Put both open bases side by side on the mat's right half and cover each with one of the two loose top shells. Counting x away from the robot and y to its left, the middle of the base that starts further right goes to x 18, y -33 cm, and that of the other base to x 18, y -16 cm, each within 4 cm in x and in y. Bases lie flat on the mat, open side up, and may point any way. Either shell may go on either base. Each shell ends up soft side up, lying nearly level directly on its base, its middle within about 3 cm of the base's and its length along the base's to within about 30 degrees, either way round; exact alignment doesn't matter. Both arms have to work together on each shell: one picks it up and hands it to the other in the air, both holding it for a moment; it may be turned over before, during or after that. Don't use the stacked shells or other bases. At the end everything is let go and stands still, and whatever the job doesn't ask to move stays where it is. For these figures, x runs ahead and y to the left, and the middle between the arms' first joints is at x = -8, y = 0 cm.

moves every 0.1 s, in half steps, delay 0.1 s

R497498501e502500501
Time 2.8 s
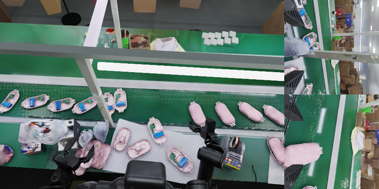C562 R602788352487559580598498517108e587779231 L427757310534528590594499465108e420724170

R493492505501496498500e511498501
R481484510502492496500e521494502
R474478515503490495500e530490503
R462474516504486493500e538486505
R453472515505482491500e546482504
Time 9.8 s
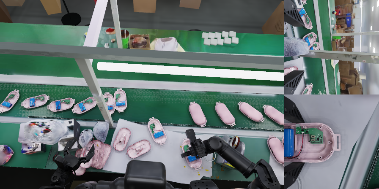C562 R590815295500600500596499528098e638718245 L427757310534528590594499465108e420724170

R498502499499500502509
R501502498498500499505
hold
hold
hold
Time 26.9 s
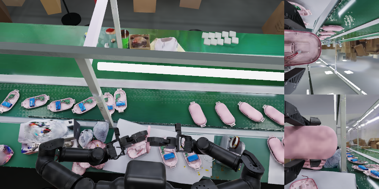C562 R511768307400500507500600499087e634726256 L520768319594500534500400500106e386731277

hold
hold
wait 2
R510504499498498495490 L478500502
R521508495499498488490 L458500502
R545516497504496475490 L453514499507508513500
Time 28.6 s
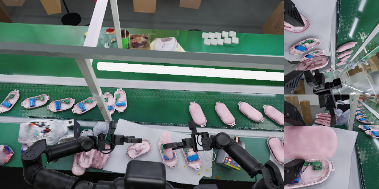C562 R547784300425566497566575510087e639712243 L507781313590543508543418464108e379720270

R566520492506494464490 L492524489518520530500
R567522491506494464490 L495520488519520528500
R567522491506492464490 L493520487519520528500
R567522491506492464490 L491520486518520530500
R565520490506494464490 L493522487518520530500
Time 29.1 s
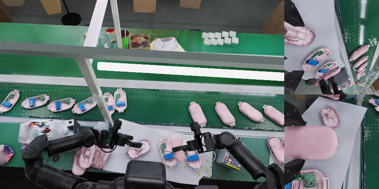C562 R565791297452587496586548518087e640710240 L504788309575566502555439444108e382716275

R566522488507494463490 L493520487519520528500
R566522488506494464490 L494522485519522528500
R566522488504492463490 L494522485518522530500
R565524490504494463490 L493520487516520529500
R533516490502496480490 L496510491509512516500
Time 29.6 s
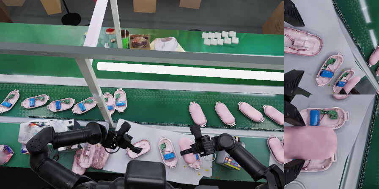C562 R583796294484599499596516525087e640710239 L502794306555583503557465426108e387713284

R528514490502496483490 L498510492509510514500
R539514491502496479490 L494514490511512517500
R535514489502496480490 L498512487509512516500
R526512494501498485490 L496510491505508512500
R512508495501498494490 L494514490508512515500
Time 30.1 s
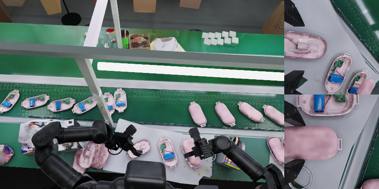C562 R591799292499600501596500528087e640710239 L501796305545589505554477419108e393710291

R504504497 L492518489512514520500
L495516488510514519500
L496510491505508512500
L496508495504506509500
L494512494506506510500
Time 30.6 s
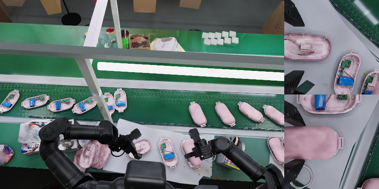C562 R591800292500600501596500529087e640710239 L500799303533594509549491413108e399708297

L495512493507508513500
L494512490506510515500
L495510493507510513500
L495508497503504506500
L497504496
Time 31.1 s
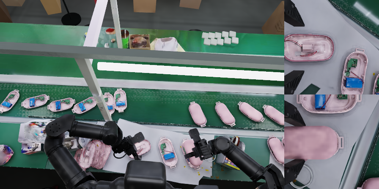C562 R591800292500600501596500529087e640710239 L499801302525596512543500410108e404706301

L496502498
L498502499
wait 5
R500508500 L499508497
R500516500 L498514499
R497534501 L497528501
R497550501 L497540501
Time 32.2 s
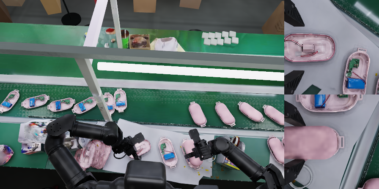C562 R591803292500600501596499529087e640710240 L498804303525596512543500410108e405708302

R497544496 L497550496
R497532496 L497552496
R497516501498502499522 L497532496499498502463
R497506501498502499522 L499512497500498500463
R496502503500500500519 L502502501500500500467
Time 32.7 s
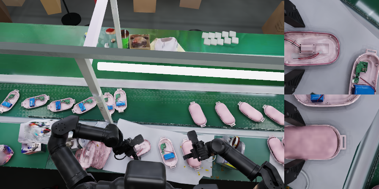C562 R591810292501600500596499528099e639712241 L498813302525596512544500410090e406713302

R499500502500500500509 L500500500500500500482
L500500500500500500484
L500500500500500500484
L500500500500500500484
hold
R499484502 L500488500
R499470502 L500474500
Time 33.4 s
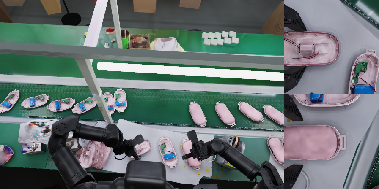C562 R591809291501600499596500528108e639712241 L498813302524596512544500410088e406712302

R500436504 L503446504
R501412503 L502426505
R501442510 L502448508
R502482508 L502480508
R502498501
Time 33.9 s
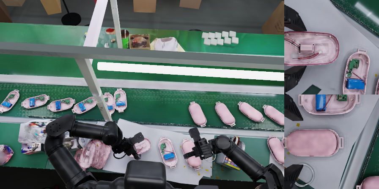C562 R591797292501600500596499528108e640710239 L498802302524596512544500410088e404707301

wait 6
L502496501496498495490
L506492501494494490490
L511486506489488483490
L515482501484486475490
R485498503501500507500 L515478506483482473490
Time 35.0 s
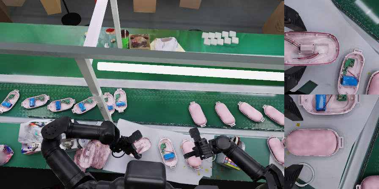C562 R591797292501600500596499528108e640710240 L500799302535593506549487414088e398708296

R471496507500502513500 L515478506483482473490
R451490515498504521500 L513480505484484475490
R435488519495506529500 L512482504483484477490
R450492516498504521500 L509488505489488483490
R450492516499504522500 L509488505489490483490
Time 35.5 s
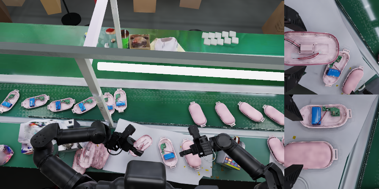C562 R579795294482598498595518525108e640710241 L503794303554584500555464425088e389712287

R436488518497506530500 L512482502485488478490
R455490516498506521500 L508488507490488485490
R453490515498504521500 L509488505489488483490
R437486516496504532500 L515482501484486475490
R457492513498504521500 L507490504488490484490
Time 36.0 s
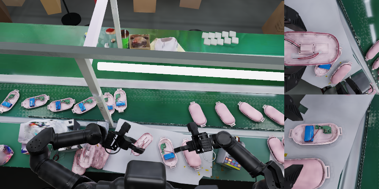C562 R564791298457590497588542521108e639711243 L507789304569572497554445436088e385715281

R458492514496506520500 L506490501488490484490
R439486517495506531500 L512482502483486477490
R460492510498504521500 L506492501488488484490
R463494510498504521500 L506492501488488484490
R444484515495506531500 L512482499483486477490
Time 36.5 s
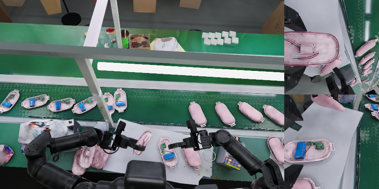C562 R552787302439579498578561517108e639712246 L509784305580560497550431447088e382718276

R439484520494508536500 L513482500480484473490
R440482518494506536500 L513482500480484473490
R444482515493506535500 L512484499480482473490
R445482518494506536500 L513482500480482473490
R448482517494508536500 L513482498479484472490
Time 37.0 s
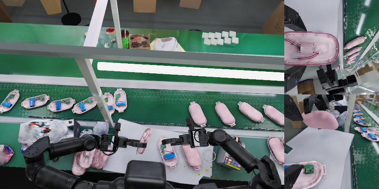C562 R537781307416554499554584510108e638715249 L513778306592538502537413467088e381721272

R448480515494508536500 L513482498480484473490
R451480515493506537500 L512484499480484473490
R456480515493506535500 L515482497480486473490
R475494509494504519500 L509492496487492486490
R478492506497502519500e492526507 L508492493489492487490
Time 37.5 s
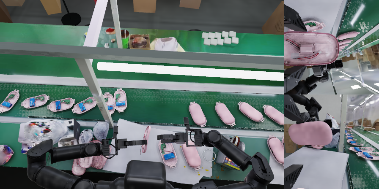C562 R526774311404527502527596504108e636720253 L516773306598518510520403485088e381725271

R474486511497504523500e492530507 L509486500489490483490
R475488509495504522500 L510490494486492483490
R484496505498502512500 L507496495491496491490
R487494507499502511500 L507498495493496492490
R487490507498504512500 L505494498494494490490
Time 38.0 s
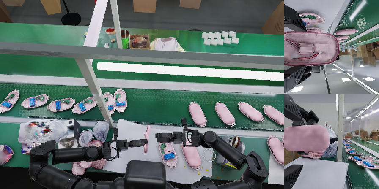C562 R521770313401512504512599502108e634725255 L517770307598508516509401494088e382727272

R488494505497504510500 L507496495493496492490
R489496503497502510500 L506496497495496493490
R487496502497500510500 L505494496495496493490
R489498503498502508500 L505496496495498493490
R490496501498502508500 L505496496495498493490
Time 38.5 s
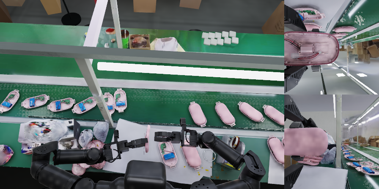C562 R519768315400503507503600501108e633727256 L518768307598502520502400498088e382729272

R491498500499500506500 L504500497496498495490
R495502502 L502502496
R499504502 L502500496
hold
R498504499 L502500496
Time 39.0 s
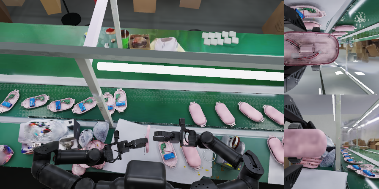C562 R518768315400500507500600501108e633728257 L519768307598500521500400500088e383730273

R498504499 L502500496
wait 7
R493500501
R484500500
R480498498
R481498497
R482498499
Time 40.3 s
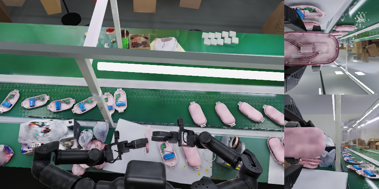C562 R514768315400500507500600501108e632729258 L519768307598500521500400500088e383730273

R482498499
R485498499
R485500499
R489500499
R494498499499500502463
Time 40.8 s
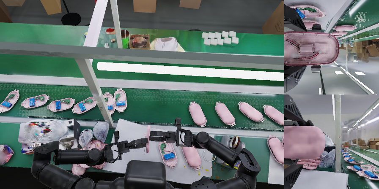C562 R511768316400500507500600501108e631730259 L519768307598500521500400500088e383730273

R498498499499500502463
R498498499499500502467
R500498500500500500482
R500498500500500500485
R500498500500500500485
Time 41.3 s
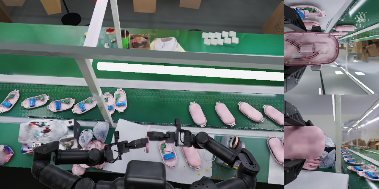C562 R511768315400500507500600501087e631730259 L519768307598500521500400500088e383730273

R500498500500500500485
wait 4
L500500500500500500521
L500500500500500500521
L500500500500500500518
L500502500500500500509
hold
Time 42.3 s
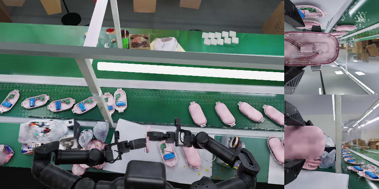C562 R511768315400500507500600500087e631730259 L519768307598500521500400500108e383730272

hold
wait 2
R505506498501500494490 L480502503
R511510497500498487490 L461500504
R517512493502496480490 L444488499
R519514494503496477490 L439474487
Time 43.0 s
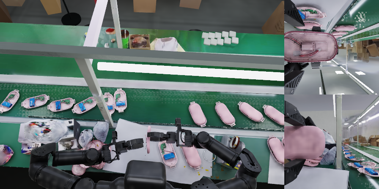C562 R513770314401509505509600501087e632728258 L512767306598500520500400500108e380727267

R521514495503496477490 L442466482
R524516493504496472490 L466478491
R530522491505494466490 L491490500
R531522489506492464490 L500496500
R530520491506494464490
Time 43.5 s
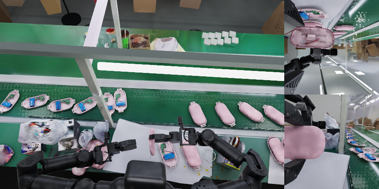C562 R520777312407536501536593505087e634723257 L505763304598500521500400500108e375722257

R530520491506494464490
R531522489506492464490
R530522491506492464490
R530520491506494464490
R529520488504492463490
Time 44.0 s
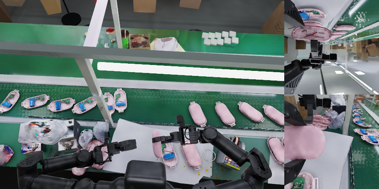C562 R529783309425566498565575511087e634719258 L505763304598500521500400500108e375722257

R527524487504492463490
R526524489506492464490
R527524487504492463490
R527522487504492463490
R525524487503492465490
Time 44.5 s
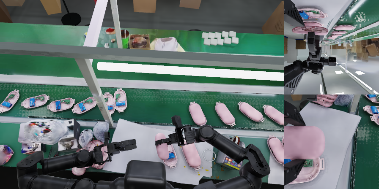C562 R538790307452588497586547518087e632719263 L505763304598500521500400500108e375722257

R525524487503492465490e484516525
R527526487504492463490e482520529
R510514490503496481490
R508512489501496485490
R520518493501496478490
